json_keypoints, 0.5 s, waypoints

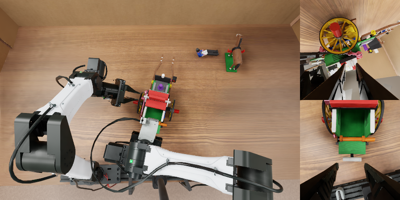R 136 36 120, 45 -11 -89, -25 -97 0, 61. L 298 80 141, -2 -86 -50, 90 -23 36, 25. Camera 59 26 791, 32 0 -95, -2 -100 0
{"right": {"points": [82.3, 49.2, 226.2, 145.9, 75.4, 119.8, 125.9, -3.3, 119.5]}, "left": {"points": [300.7, 183.4, 200.9, 318.6, 74.5, 148.6, 277.8, 85.0, 132.4]}}

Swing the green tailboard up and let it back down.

{"right": {"points": [92.4, 44.2, 200.3, 157.0, 69.5, 94.3, 137.0, -9.5, 94.6]}, "left": {"points": [300.8, 183.3, 201.0, 318.7, 74.5, 148.7, 277.7, 85.0, 132.3]}}
